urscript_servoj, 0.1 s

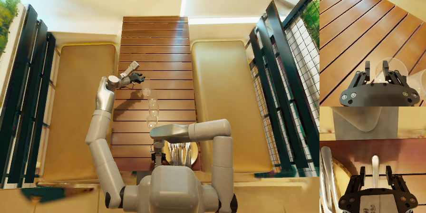R joints 101 2 -119 -100 25 -10 60, 192 53 50, -34 -1 -94, -4 100 1, 39. L joints -80 28 79 -36 -57 23 -44, 718 189 191, 59 -59 -55, -70 -71 0, 24. Camera 68 54 1231, 39 0 -92, 4 -100 1
servoj([1.7700, 0.0345, -2.0845, -1.7412, 0.4361, -0.1707, 1.0500]) # right
rq_move(113) # right
servoj([-1.4030, 0.4909, 1.3777, -0.6322, -1.0031, 0.3952, -0.7704]) # left
rq_move(168) # left

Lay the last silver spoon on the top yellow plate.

servoj([1.7549, 0.0247, -2.0963, -1.7357, 0.4231, -0.1663, 1.0383]) # right
rq_move(114) # right
rq_move(167) # left
